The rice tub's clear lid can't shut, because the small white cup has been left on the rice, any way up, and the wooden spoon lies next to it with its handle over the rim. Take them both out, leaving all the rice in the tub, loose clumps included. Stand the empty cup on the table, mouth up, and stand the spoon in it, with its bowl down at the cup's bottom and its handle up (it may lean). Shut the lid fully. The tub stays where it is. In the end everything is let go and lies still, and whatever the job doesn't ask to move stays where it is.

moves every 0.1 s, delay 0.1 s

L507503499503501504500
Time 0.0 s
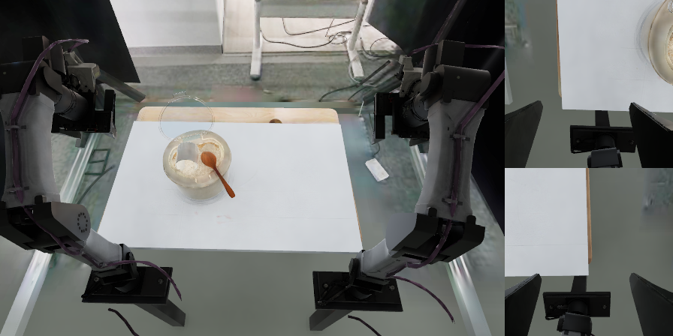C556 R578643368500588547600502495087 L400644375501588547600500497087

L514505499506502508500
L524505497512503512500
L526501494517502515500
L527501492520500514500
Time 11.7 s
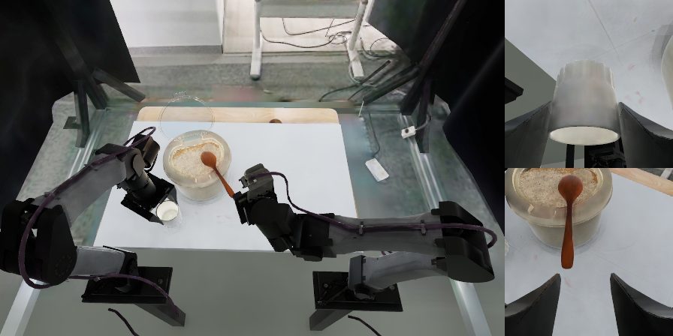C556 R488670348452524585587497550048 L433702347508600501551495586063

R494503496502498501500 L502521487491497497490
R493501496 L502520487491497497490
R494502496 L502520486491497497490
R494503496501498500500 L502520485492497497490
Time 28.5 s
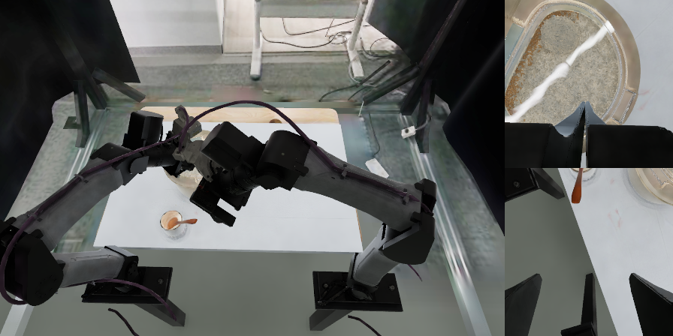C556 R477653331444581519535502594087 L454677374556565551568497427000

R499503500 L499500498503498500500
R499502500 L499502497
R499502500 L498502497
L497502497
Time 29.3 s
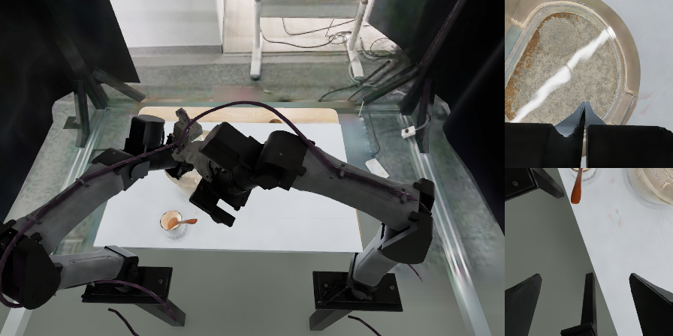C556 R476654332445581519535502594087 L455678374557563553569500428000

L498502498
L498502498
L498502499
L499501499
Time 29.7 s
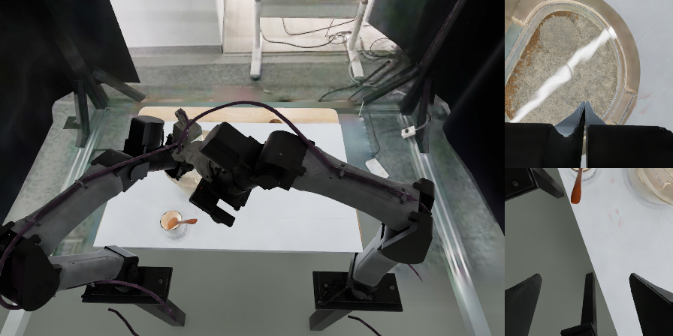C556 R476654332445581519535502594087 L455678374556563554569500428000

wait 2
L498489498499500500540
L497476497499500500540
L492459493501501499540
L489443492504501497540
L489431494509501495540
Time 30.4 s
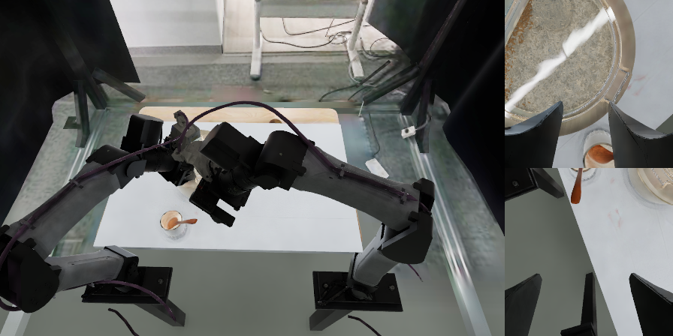C556 R476654332445581519535502594087 L450676367551572547571495430063

L490425496513503494523
L496444500512504495506
L502462505510504496500
L505475507508504496500
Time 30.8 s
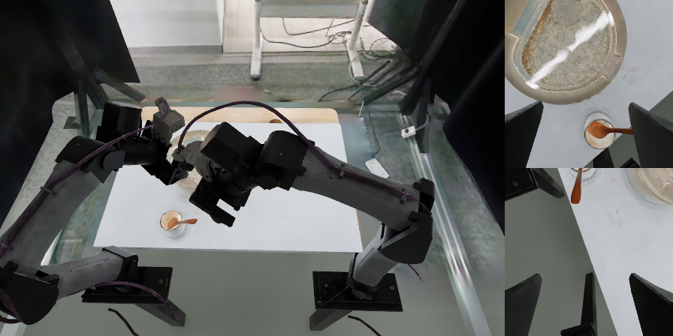C556 R476654332445581519535502594087 L446662365553568550571497430086

L504478507507504497500
L504478507508504497500
L504478507508503497500
L504482506506503497500
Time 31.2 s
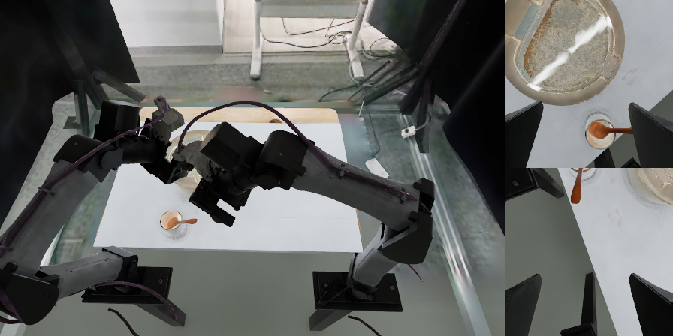C556 R476654332445581519535502594087 L447660365554567551570497429086

L503487505505502498500
L502493503503501499500
L501497501
hold
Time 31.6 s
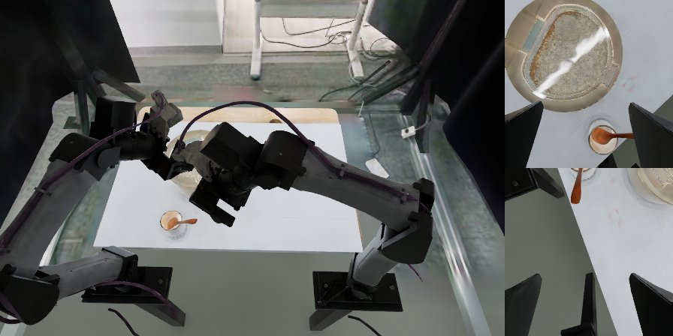C556 R476654332445581519535502594087 L447657366556564552569499428086

hold
hold
hold
hold
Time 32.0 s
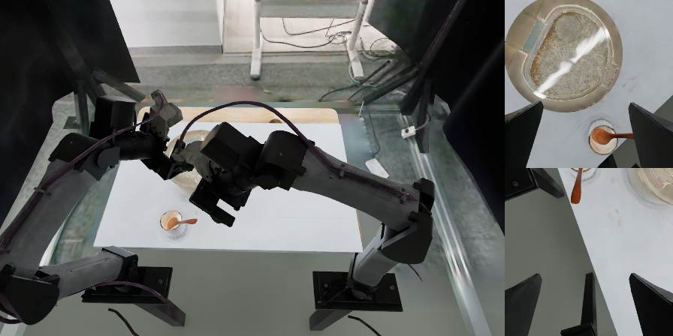C556 R476654332445581519535502594087 L447657366556564553569499428086

hold
hold
hold
hold
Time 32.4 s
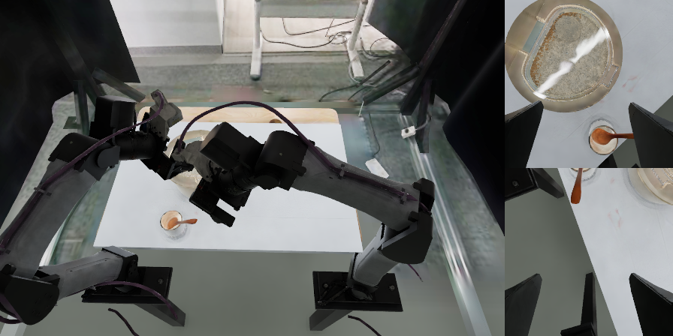C556 R476654332445581519535502594087 L447657366556564553569499428086

hold
hold
hold
hold
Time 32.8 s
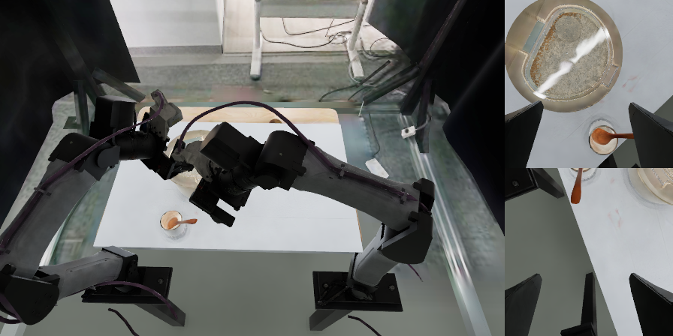C556 R476654332445581519535502594087 L447657367556564553569499428086

done
